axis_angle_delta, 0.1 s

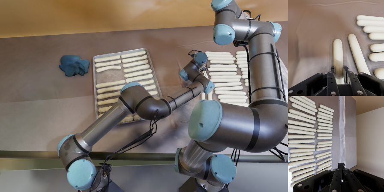R 499 -515 469, -3 -73 -68, -2 -68 73, 2. L 739 -376 25, 44 -17 -88, -17 -98 10, 26. Camera -162 19 1040, 56 0 -83, -4 -100 -3

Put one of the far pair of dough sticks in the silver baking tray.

right position: 0.0 0.0 0.0; rotation: 0.93 -0.33 0.19 0.1; gripper: 0.0
left position: -0.7 1.2 5.7; rotation: -0.57 -0.26 -0.78 0.7; gripper: 2.6
